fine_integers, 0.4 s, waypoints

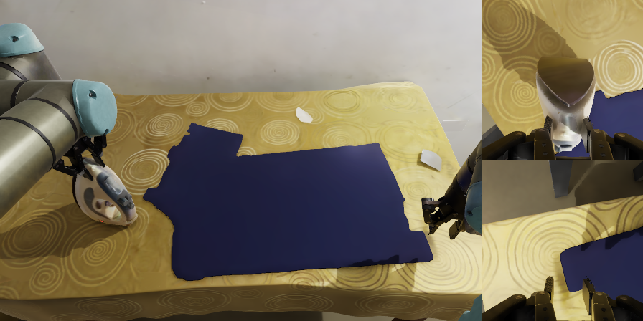R 371 -366 94, -1 0 -100, 22 98 0, 36. L 455 398 222, 0 -1 -100, 89 -47 0, 35. Camera 15 10 775, 63 8 -77, 4 -100 -7
37113,-36619,9351,-3435,-31156,9,3596,45481,39822,22167,26848,16220,-60,3469

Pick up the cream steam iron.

37027,-36561,9435,-3320,-31212,17,3509,45611,39808,22311,26816,16243,-18,4512
